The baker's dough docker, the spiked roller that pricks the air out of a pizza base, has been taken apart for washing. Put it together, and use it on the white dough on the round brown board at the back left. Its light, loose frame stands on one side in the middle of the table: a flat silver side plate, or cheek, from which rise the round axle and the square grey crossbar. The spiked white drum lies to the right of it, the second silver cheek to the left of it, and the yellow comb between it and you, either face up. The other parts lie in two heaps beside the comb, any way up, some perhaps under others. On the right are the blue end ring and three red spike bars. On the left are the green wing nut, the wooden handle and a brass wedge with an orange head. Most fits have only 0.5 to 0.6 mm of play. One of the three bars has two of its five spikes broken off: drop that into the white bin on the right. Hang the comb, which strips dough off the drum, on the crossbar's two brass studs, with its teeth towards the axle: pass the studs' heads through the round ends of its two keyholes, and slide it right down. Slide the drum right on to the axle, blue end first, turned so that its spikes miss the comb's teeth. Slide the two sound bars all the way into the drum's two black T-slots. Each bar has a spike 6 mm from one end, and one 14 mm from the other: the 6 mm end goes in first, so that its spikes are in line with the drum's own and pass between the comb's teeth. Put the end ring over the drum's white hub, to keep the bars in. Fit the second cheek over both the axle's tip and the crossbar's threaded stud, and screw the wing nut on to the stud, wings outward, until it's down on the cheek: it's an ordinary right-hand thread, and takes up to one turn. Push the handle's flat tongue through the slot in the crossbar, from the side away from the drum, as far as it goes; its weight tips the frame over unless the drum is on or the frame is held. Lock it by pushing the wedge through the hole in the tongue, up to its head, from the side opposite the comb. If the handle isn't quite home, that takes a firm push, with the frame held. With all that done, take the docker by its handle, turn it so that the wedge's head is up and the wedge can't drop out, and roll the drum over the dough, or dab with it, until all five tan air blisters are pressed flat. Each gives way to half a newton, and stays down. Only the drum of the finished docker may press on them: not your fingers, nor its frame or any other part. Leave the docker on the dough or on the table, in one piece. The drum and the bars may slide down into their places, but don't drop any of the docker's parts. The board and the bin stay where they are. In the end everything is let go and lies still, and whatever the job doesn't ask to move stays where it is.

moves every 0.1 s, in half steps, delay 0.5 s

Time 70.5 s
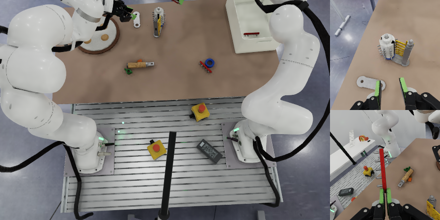C573 R506700432446537424429529564007e607678385 L455735446565570529542500409040e399638322

R471518538502540502494
R471520538502540504494
R471522538502538504494
R474524536502536506494
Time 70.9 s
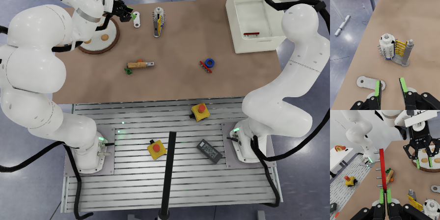C573 R500702441428539443450529582007e614672380 L455735446565570529542500409040e399638322

R473526538501536508494
R476526536501536512494
R476526534501538514494
R478526533501538514494
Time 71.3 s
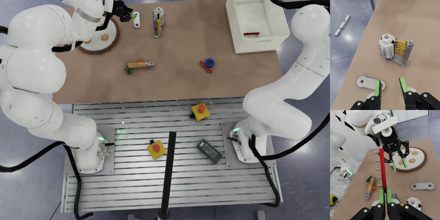C573 R493707451413537468478527594007e620666376 L455735446565570529542500409040e399638322

R480524527501534512494
R487514515501520508494
R498504506462518506494
R504498502422522505494
